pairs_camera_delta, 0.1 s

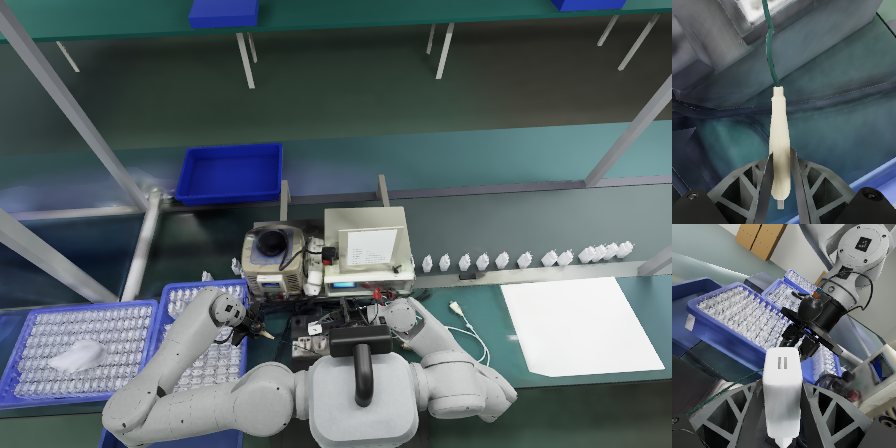R -57 313 1071, -95 23 21, -22 -97 5, 23. L -242 364 1196, 37 55 75, -46 81 -37, 14. Camera 1303, -2 -57 -82

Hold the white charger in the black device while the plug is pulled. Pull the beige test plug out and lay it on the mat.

R: position x=-6 y=-4 z=-4 rotation rx=+24.7 ry=-5.3 rz=-6.4 grip=-23 | L: position x=-5 y=+29 z=+39 rotation rx=+2.4 ry=-2.4 rz=+16.2 grip=-14
